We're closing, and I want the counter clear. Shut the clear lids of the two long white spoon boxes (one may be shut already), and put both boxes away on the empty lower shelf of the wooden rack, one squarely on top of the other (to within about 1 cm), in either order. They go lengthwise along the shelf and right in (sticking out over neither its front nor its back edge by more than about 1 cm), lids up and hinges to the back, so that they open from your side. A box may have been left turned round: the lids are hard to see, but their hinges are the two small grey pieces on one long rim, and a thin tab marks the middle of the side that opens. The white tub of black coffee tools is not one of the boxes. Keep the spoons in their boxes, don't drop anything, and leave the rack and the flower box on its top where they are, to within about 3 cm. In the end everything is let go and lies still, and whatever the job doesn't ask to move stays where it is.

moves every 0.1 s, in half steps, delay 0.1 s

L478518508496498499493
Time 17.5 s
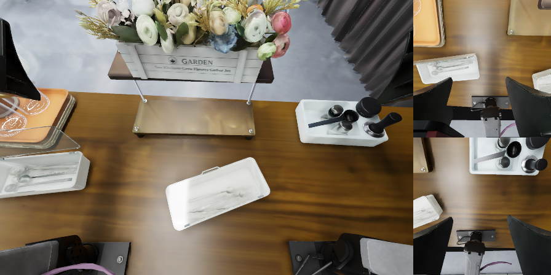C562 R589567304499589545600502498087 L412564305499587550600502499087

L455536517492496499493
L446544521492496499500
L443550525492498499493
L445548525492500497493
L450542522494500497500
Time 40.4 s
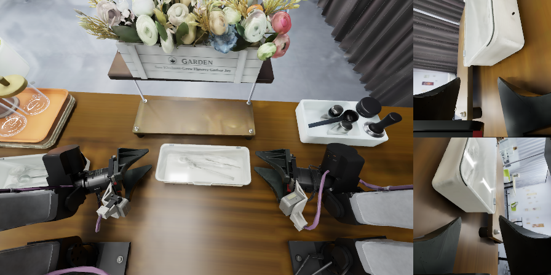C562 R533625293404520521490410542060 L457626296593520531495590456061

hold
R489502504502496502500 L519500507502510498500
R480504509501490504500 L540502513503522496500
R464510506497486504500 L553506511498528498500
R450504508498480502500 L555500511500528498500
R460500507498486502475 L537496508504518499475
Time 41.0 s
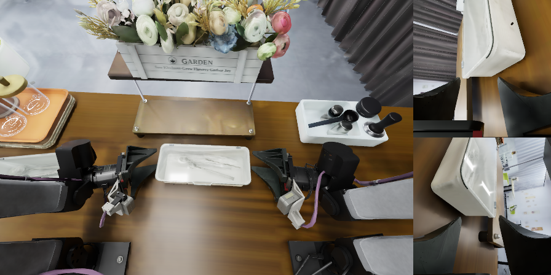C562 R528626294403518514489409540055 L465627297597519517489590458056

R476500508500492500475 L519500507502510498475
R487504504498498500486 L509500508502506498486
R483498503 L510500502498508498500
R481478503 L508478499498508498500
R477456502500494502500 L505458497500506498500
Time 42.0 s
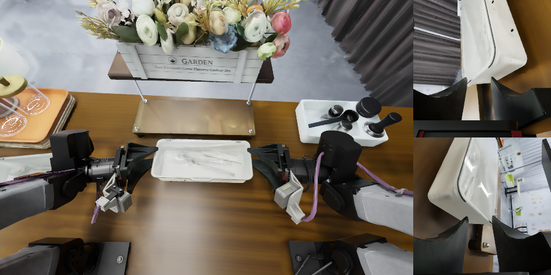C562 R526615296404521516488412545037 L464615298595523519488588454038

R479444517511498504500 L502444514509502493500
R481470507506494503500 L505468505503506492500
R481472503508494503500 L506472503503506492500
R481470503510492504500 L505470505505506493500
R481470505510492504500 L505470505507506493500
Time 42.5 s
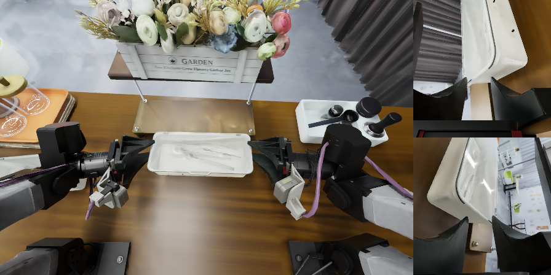C562 R525611298404521519489411544037 L463611300595523521489589456038

R483472503510492504500 L506474503507506493500
R486480498506492503500 L509480497503508494500
R489486492504492503500 L510484491503508494500
R489488492504492503500 L510486491503508494500
R490490490504492503500 L510488490503508494500
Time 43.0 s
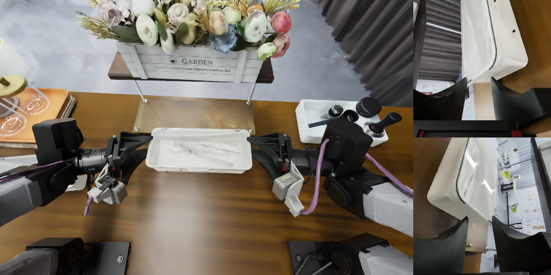C562 R525609299404521520489410543037 L463610301595522522489589456038

R490490490504492503500 L510488490503508494500
R490490490504492503500 L510488490503508494500
R490490490504492503500 L510488490503508494500
R490490490504492503500 L510488490503508494500
R490490490504492503500 L510488490503508494500
R490490490504492503500 L510488490503508494500
R490490490504492503500 L510488490503508494500
R489496518503488505500 L513494516503510492500
R488502545503482505500 L515500543503510492500
R491504565503482505500 L517504566499512492500
R491502565503482505500 L519506568497512493500
R493500543505484505500 L518500548499512494500
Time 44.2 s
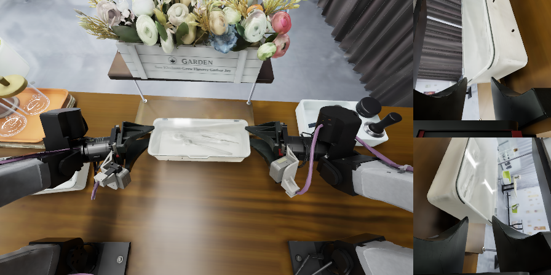C562 R524610313404521518488410543037 L463611314595522522490590458038

R492500545505486505500 L520500548499512494500
R495504552503486507500 L521502556501514494500
R494504546501488504500 L520504548501514494500
R495510542501488504500 L521508542501512494500
R495514542501488504500 L522512540501512494500
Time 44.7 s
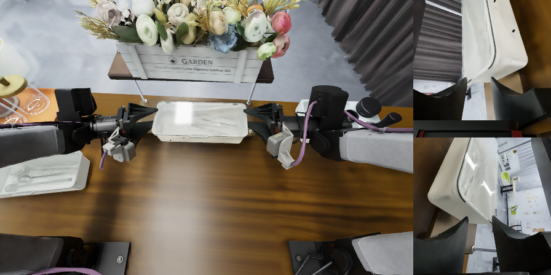C562 R525610324404520517488410542037 L463611326595521521490590458038

R495522540501488504500 L522520538501512496500
R497528530501490504500 L521526530499512496500
R497532520501490504500 L521530520501510496500
R497536518501492504500 L521534518501510496500
R501524508501492504500 L517526507499510496500
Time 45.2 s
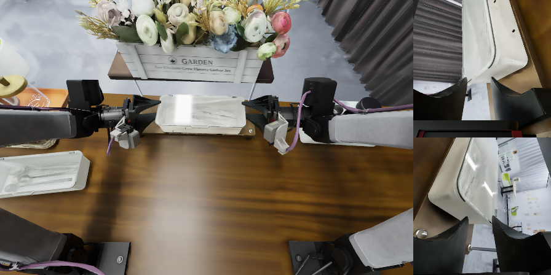C562 R525615333403520516488410542037 L463615335596520520490590458038

R504514499501492504500 L513516498499510496500
R515502493501502504524 L501504492501504496523
R526500492501512504524 L487500492502496498523
R549500488494524499514 L465498494498482502514
R571504486483536493500 L439500492490468509500
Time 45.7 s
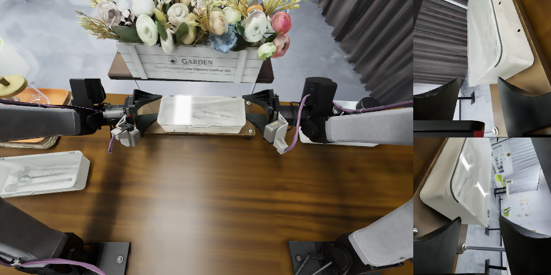C562 R526612332403517518491408537060 L463613335597517520492592461061

R566504491487534492500 L436490471481462515500
R556516493489528492500 L440484457478456523500
R540534491487522494500 L454492458480462525500
R539536488489520494500 L448498461479458527500
R537530486491518494500 L438508457473454528500
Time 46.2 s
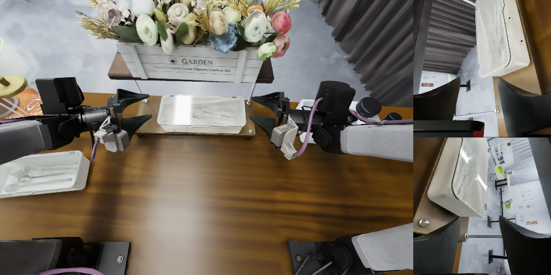C562 R530610329405518524493408540060 L458603327592525531492588453061

R536524492493518495500 L443518466478458525500
R536522490495518495500 L422520479478456521482
R537524488493518495500 L404536480469452517482
R536526490492518497500 L413540485473458514490
R534526490492518497500 L413532489478460512483
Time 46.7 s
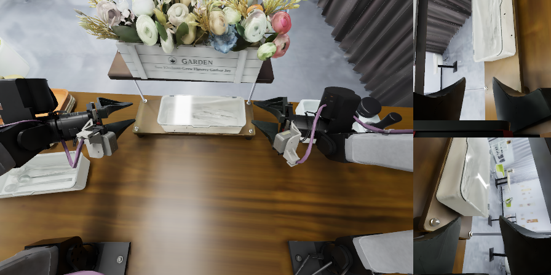C562 R532610326405517526494408539060 L448599319582536544497581441043

R535528488490518496500 L403534487472458509483
R534528490490516496500 L410532491476460510489
R536524490493516495500 L408518494480460511484
R535526486493516495500 L400510491478460510484
R533526487495516495500 L407508496482464511491
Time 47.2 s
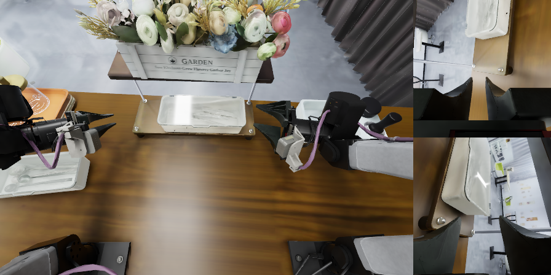C562 R533609322405517527495408539060 L433601315572544554513568428011

R531530485492516497500 L405506496484464513495
R533530485492516497500 L400510489480462511495
R533528487492516497500 L408512490484466511500
R533526487492516497500 L404512490482466511496
R531526485492516497500 L399518483478464510500
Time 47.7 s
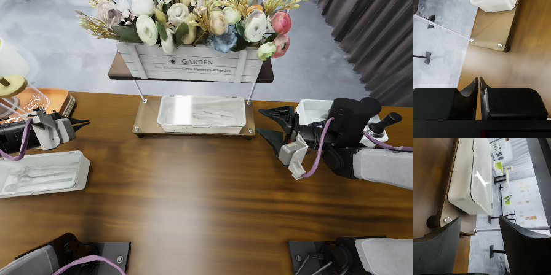C562 R534610318406517529496408539060 L419599312562549562528560425000

R531526487492514497500 L405520486480468511500
R531526487492514497500 L403526483476468510500
R531526485492514497500 L398530479474466508500
R529526483492514497500 L406528480476470508500
R527528482492512497500 L404528478474470508500
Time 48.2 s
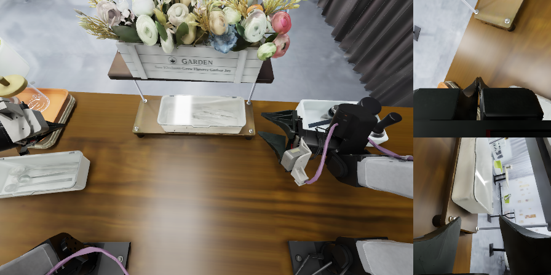C562 R536610315406516530496408539060 L404599309551554567544550426000

R526532480492512497500 L399528473473468505500
R525534484492512497500 L407528476474470508500
R523534484492510497500 L407532472473468505500
R521534483492508497500 L404534465469466501500
R521532483494508497500 L414534467471468501500
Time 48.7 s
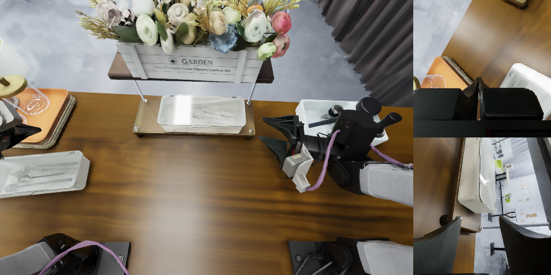C562 R536611312406517530496408540060 L390599306541560569557543430000

R519534481494506497500 L413536465470466499500
R520536479496506497500 L407536460468462497500
R519532483497506495500 L417536463470468497500
R518534481497506495500 L418540460468466495500
R518534479497506495500 L412538457467462492500
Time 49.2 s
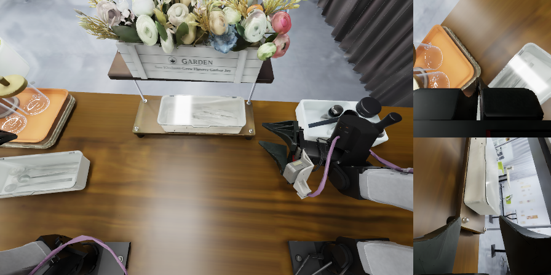C562 R536613309406517528496409540060 L377600303531565569571533437000

R518534481494506497500 L422536458470468495500
R518532481496506497500 L420540456469464493500
R516534480497504495500 L417542453465460490500
R514542476495504495500 L405544449464454488500
R512544476497502495500 L406548445462452485500
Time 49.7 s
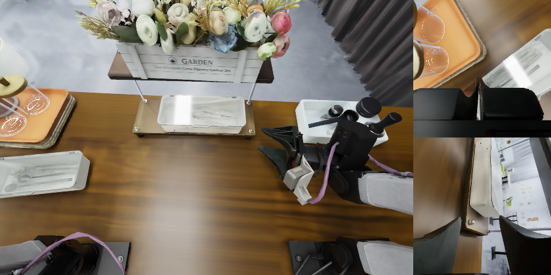C562 R536615306405517526495408540060 L363602299521571567584521451000

R513546474495502495500 L410548444460450483500
R511550473492500497500 L412550444460450483500
R509550473492500497500 L410554444462450483500
R509552473492500497500 L412556444462452483500
R510544477493502495500 L432552448468462486500
